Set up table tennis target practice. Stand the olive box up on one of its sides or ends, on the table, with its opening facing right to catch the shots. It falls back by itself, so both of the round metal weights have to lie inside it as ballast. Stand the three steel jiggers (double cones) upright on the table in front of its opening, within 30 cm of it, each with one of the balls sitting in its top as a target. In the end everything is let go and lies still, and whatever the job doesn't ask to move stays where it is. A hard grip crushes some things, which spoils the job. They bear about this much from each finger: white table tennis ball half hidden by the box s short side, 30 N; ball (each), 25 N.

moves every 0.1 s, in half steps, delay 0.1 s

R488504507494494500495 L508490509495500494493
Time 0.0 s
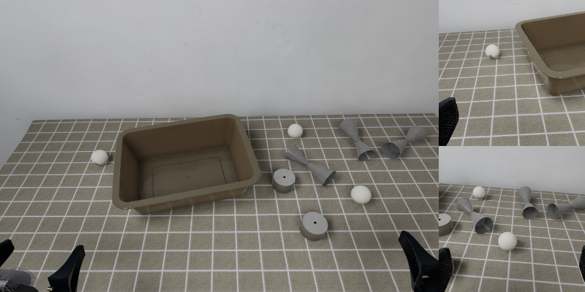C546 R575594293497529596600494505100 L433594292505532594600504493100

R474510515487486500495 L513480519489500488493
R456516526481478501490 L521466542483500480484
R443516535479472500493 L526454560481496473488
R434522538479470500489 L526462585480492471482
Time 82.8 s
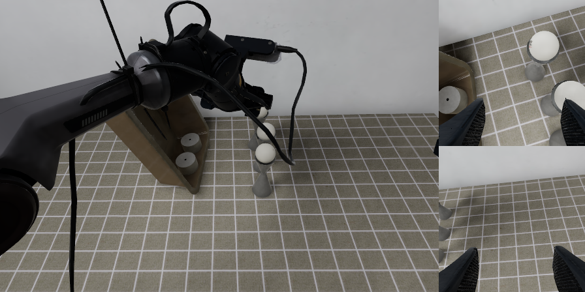C546 R577567310498557582599509496057 L506586359519578560595501469057

done
